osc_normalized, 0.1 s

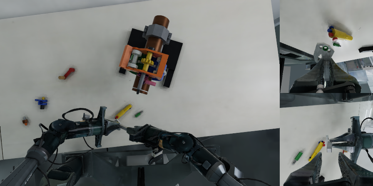R 163 22 129, 10 76 -64, 8 64 76, 36. L 177 100 82, -8 -73 -68, 97 -22 12, 13. Camera 296 -17 696, 2 1 -100, -5 -100 -1

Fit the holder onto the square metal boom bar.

[0.000, 0.000, 0.000, 0.000, 0.000, 0.000, 0.27, -0.002, -0.018, 0.006, -0.009, 0.041, 0.035, 1.00]
